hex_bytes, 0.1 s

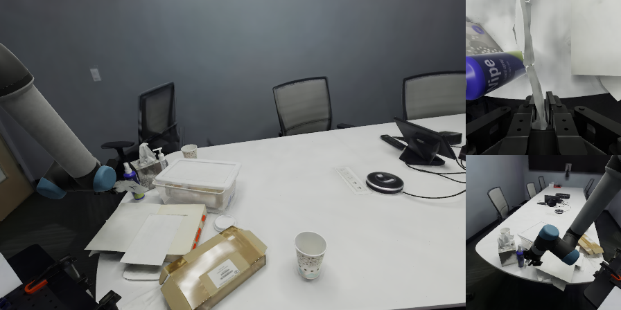R -553 529 820, 7 91 42, -16 42 -89, 10. Camera 640, -5 45 89, 99 10 0

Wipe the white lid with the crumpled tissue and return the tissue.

8247A2720800800800FFA
